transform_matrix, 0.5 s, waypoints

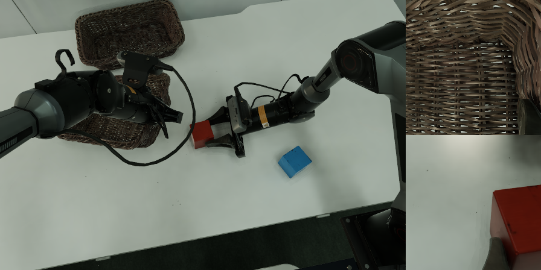R 310 -23 26, 8 91 -41, 100 -9 0, 52. L 321 90 157, 29 -33 -90, -51 -85 14, 13. Camera 7 56 689, 41 -9 -91, -20 -98 0
right matrix: 0.035 0.996 0.080 0.310 0.405 -0.088 0.910 -0.023 0.914 0.000 -0.406 0.026; gripper: 0.052
left matrix: 0.805 -0.515 0.295 0.321 -0.419 -0.845 -0.333 0.090 0.420 0.144 -0.896 0.157; gripper: 0.013

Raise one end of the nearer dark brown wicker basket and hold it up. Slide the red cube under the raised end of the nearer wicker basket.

right matrix: 0.062 0.989 0.137 0.307 0.396 -0.151 0.906 0.053 0.916 -0.002 -0.401 0.029; gripper: 0.012
left matrix: 0.805 -0.515 0.295 0.321 -0.419 -0.845 -0.332 0.090 0.420 0.144 -0.896 0.157; gripper: 0.000
